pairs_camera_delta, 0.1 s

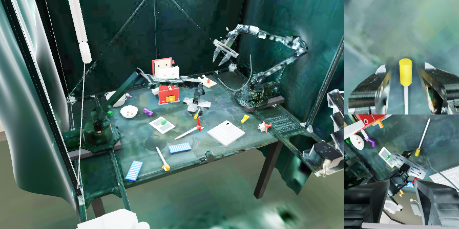R 251 -294 1414, -53 80 28, 85 51 16, 33. L 140 1 1477, -1 81 59, -93 -22 28, 37. Camera 936, 0 -78 -62

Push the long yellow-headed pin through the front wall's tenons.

R: position x=+0 y=+0 z=+0 | L: position x=+0 y=+2 z=+1 rotation rx=-0.1 ry=-0.2 rz=+0.1 grip=-1
